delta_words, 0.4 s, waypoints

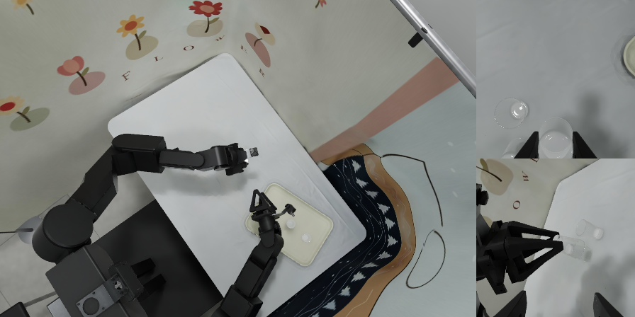R 72 1288 97, -23 26 94, 45 89 -13, 49. L 23 1319 221, 52 85 9, 20 -1 -98, 24. Camera 1421, 0 99 17, 100 0 0

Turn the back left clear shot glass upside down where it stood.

R right 0 tipaway 0 open 2 L left 20 down 5 away 83 tipaway 1 ccw 7 tipright 1 close 6
